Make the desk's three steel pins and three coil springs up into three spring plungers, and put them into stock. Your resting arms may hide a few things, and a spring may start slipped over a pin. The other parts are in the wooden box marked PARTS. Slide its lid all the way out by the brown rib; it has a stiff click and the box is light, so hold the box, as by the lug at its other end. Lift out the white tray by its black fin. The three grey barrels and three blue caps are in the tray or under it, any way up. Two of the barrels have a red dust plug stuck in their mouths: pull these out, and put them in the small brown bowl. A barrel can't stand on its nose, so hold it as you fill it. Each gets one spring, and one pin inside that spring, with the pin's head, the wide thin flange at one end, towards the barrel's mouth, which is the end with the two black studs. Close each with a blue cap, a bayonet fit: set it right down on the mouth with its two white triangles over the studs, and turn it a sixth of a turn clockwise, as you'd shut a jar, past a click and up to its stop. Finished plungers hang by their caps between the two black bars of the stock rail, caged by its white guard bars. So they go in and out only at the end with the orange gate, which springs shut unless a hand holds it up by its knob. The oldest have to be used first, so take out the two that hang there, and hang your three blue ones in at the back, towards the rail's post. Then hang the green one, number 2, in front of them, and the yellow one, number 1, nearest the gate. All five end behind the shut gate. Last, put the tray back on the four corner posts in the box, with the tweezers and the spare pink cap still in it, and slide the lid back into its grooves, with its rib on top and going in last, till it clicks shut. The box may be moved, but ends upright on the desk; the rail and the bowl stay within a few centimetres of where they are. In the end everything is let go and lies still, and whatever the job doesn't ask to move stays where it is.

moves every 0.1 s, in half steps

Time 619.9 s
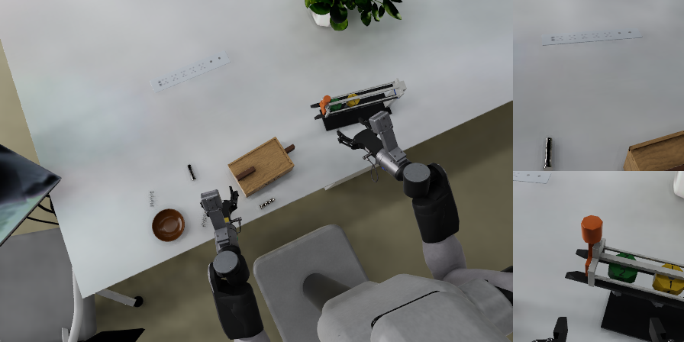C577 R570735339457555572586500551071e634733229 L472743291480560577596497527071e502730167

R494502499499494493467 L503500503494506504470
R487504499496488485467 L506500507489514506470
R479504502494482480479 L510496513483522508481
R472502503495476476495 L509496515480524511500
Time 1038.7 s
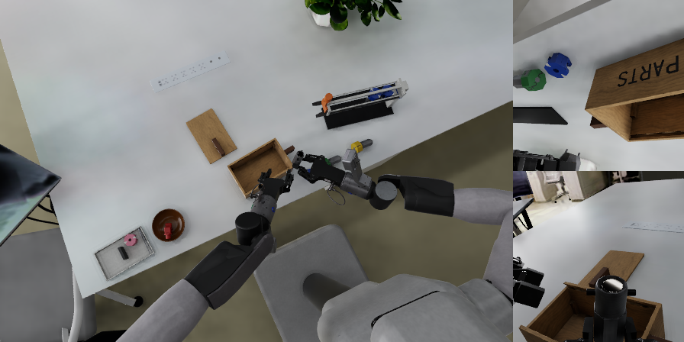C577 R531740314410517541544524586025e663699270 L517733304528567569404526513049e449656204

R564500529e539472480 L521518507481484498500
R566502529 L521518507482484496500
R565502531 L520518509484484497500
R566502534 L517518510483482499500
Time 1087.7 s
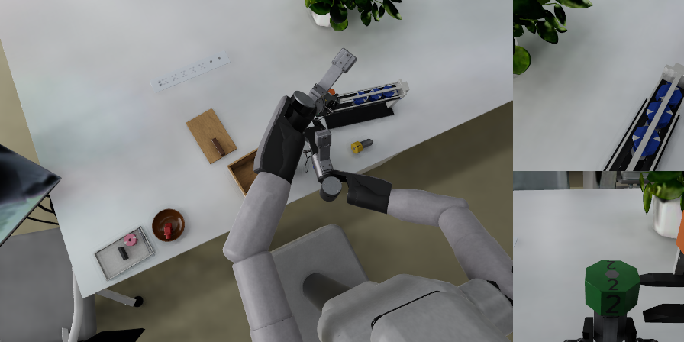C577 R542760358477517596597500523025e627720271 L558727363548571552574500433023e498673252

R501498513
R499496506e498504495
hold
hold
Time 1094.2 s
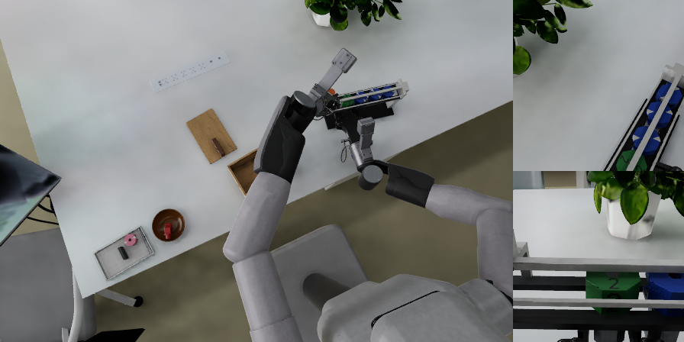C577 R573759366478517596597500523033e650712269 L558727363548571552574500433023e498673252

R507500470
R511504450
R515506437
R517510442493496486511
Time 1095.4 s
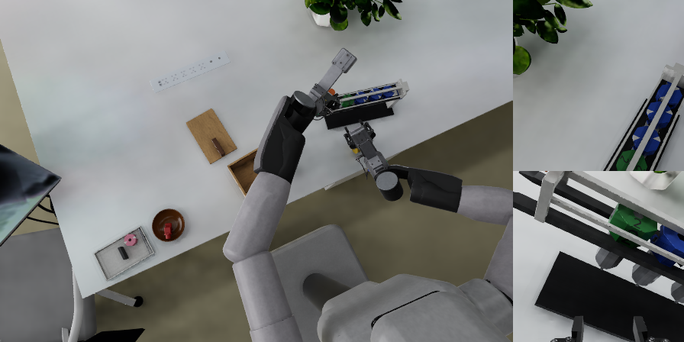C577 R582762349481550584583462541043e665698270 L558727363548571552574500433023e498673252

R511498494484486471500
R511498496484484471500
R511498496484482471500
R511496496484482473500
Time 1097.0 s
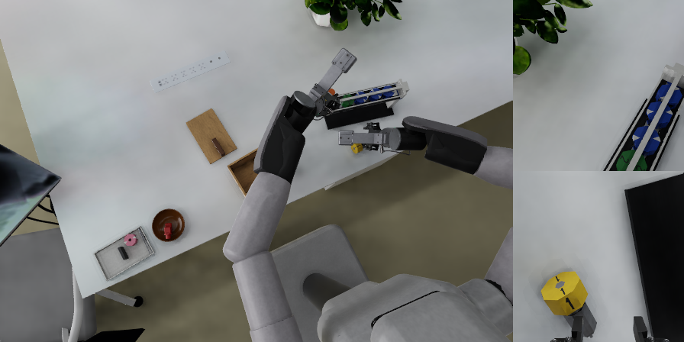C577 R592765341495594533501467594043e662675284 L558727363548571552574500433023e498673252

R513496501482474486500
R511498500480472487500
R513498501482472487500
R507498503491486491500
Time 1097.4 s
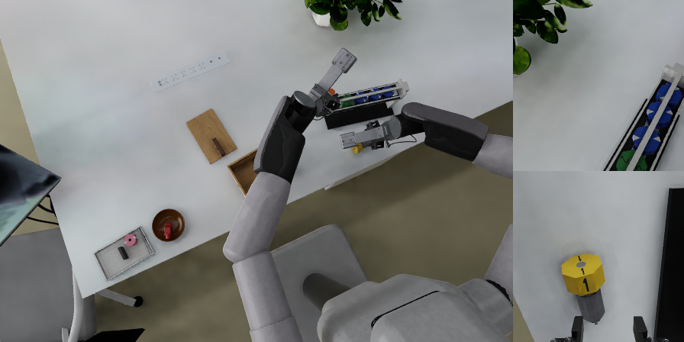C577 R595765340499598519481481596043e658670287 L558727363548571552574500433023e498673252

R508500501490486493500
R511502496482474492500
R510500502488484492500
R510500502488486492500
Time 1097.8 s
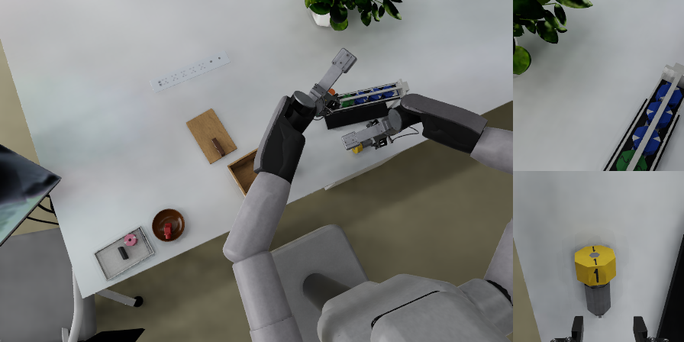C577 R596765338502600508467493594043e655668290 L558727363548571552574500433023e498673252

R511504494481476494500
R508502501489484495500
R504500506
hold
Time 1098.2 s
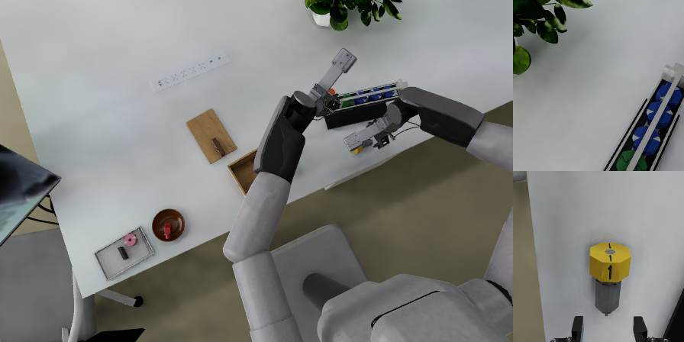C577 R598765338504600502459500591043e653668291 L558727363548571552574500433023e498673252

hold
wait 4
R498520499
R498536499500502500500
R501540494
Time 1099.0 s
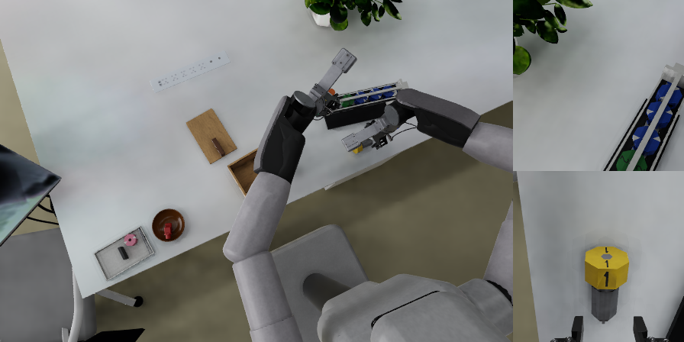C577 R597769339504600502459499591043e652669292 L558727363548571552574500433023e498673252

R502532496
R502526496
R500522496
R500520496
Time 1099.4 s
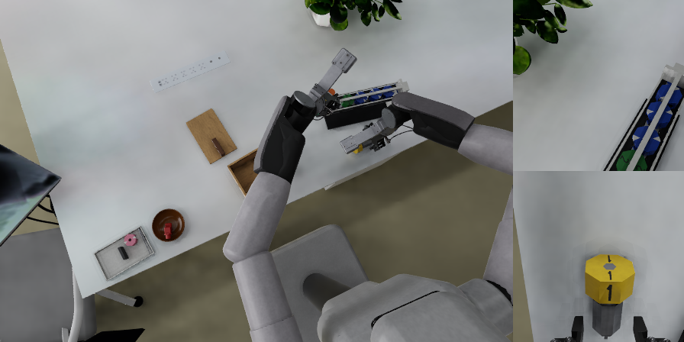C577 R597774339504600502460500591043e650671292 L558727363548571552574500433023e498673252

R499518497
R501518498
R501516498
R501514498
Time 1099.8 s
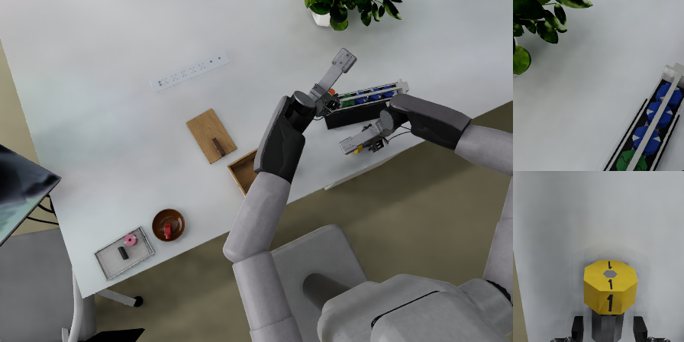C577 R597777339504600502460500591043e649672292 L558727363548571552574500433023e498673252

R501510498499502502468
R500506496499502502468
R501502498500500500480e497494503
R501500498500500500487e497492503
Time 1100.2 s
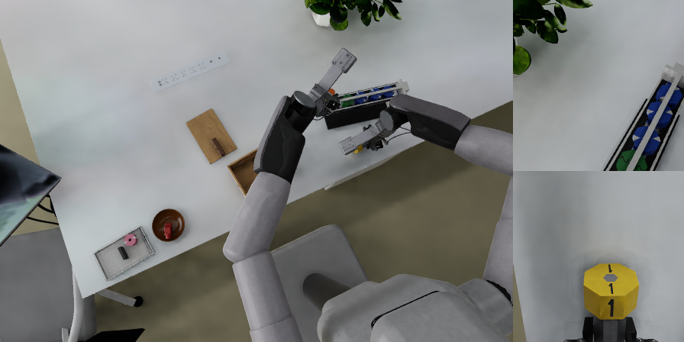C577 R597778338503600502460500592025e649672292 L558727363548571552574500433023e498673252

R503500499500500500487
R499500497500500500487
hold
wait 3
R500472500
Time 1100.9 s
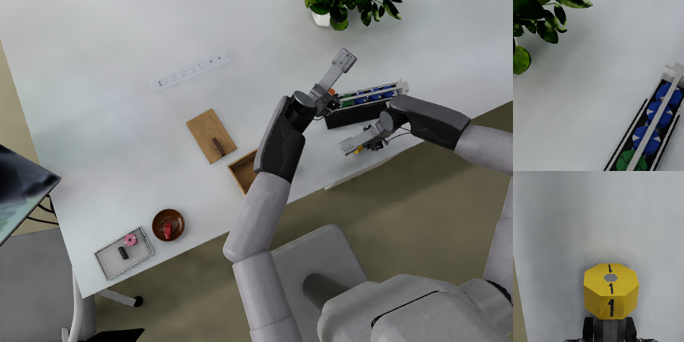C577 R597778338503600502460500592025e649672293 L558727363548571552574500433023e498673252

R500442500
R491424509507510503490
R483420510515518505490
R473450507520522509490
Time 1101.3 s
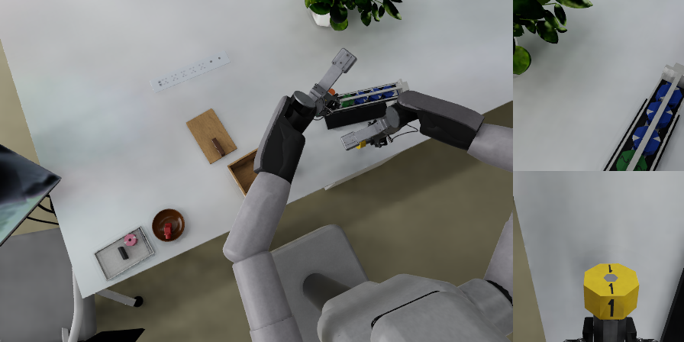C577 R596765338504600506467496594025e653667291 L558727363548571552574500433023e498673252

R468480508524526511490
R473498501521528512490
R472502499519526511490
R474502499520526513490
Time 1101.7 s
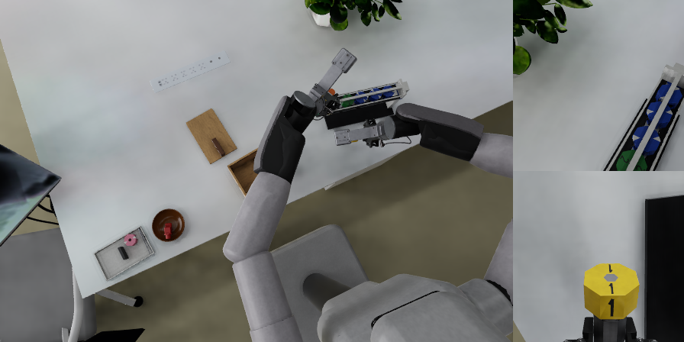C577 R589762341498597526490474596025e657670288 L558727363548571552574500433023e498673252

R471502496519526515490
R476502496518528514490
R473502497519526517490
R473504497519526517490
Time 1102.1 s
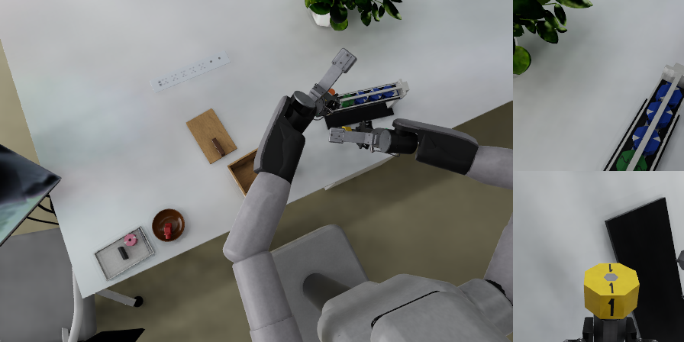C577 R584761342493590542514459590025e659679285 L558727363548571552574500433023e498673252

R476508496518526519490
R470508493517524521490
R473508492515524520490
R472508494516524523490e496544479
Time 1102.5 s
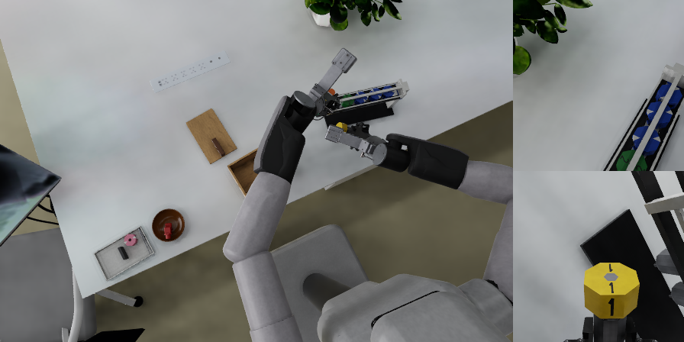C577 R578761343490582556537450579025e659691280 L558727363548571552574500433023e498673252

R469508495515522524490e497534483
R472502499518520523490
R470502498517522525490
R472506494515520526490
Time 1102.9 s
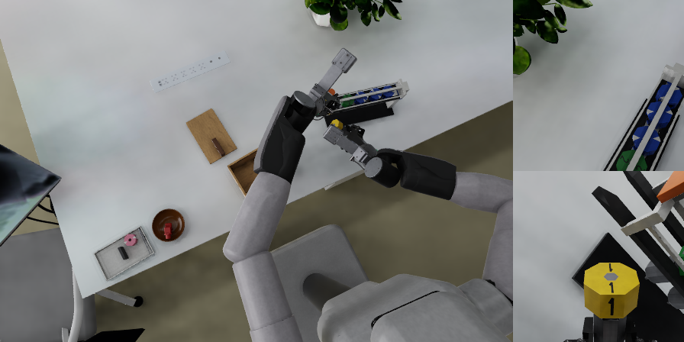C577 R573760344487572568555448565025e658698277 L558727363548571552574500433023e498673252

R471506496516520529490
R474504499516520529490
R474506499516518529490
R473504501516516529490
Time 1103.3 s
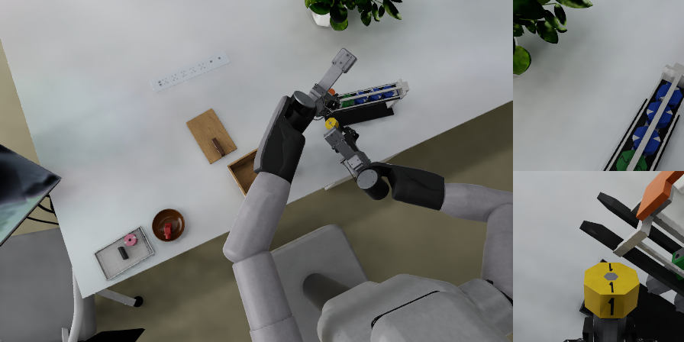C577 R566760345482557580576456548025e655707272 L558727363548571552574500433023e498673252

R474506499516516529490
R475504502516516529490
R474506499515514531490
R473506501515512531490
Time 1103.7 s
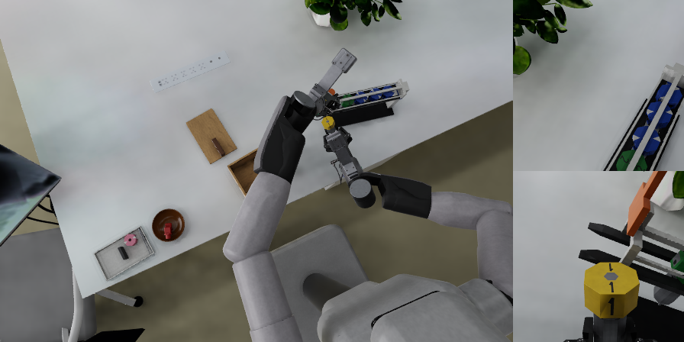C577 R561759346480543588588468536025e651713268 L558727363548571552574500433023e498673252

R476508500515512531490
R478506501513510530490
R481508498509506524490
R485506500509506519490e479526473
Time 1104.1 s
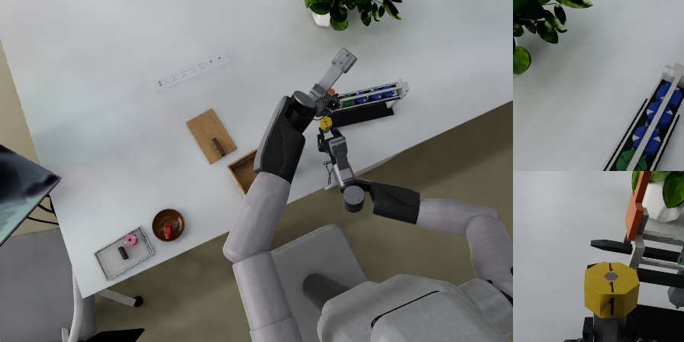C577 R556759347478528593595486526025e645719264 L558727363548571552574500433023e498673252

R491506500504504511490e486520478
R494508499501504512490
R490500502508504517490
R486500502510504517490
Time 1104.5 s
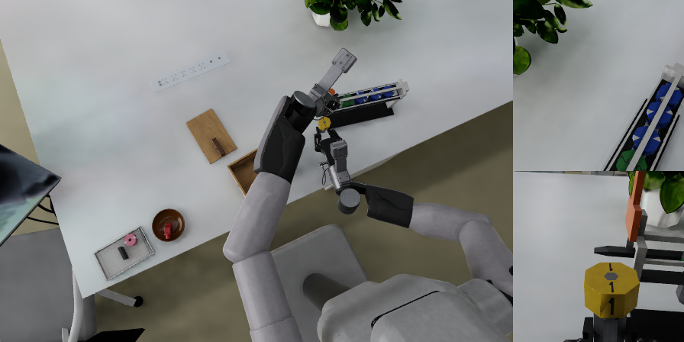C577 R554759347478523595597494524025e642722261 L558727363548571552574500433023e498673252

R488504501506502516490
R494504499503500508490
hold
hold
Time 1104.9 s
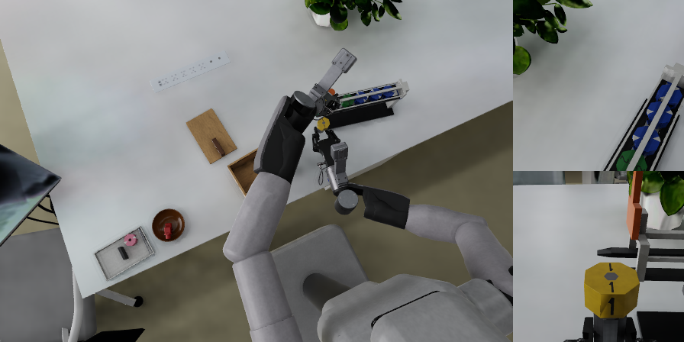C577 R553759347477518596597500523025e640723260 L558727363548571552574500433023e498673252

hold
R484500512
R464500526
R455496532502502501490
R460496530
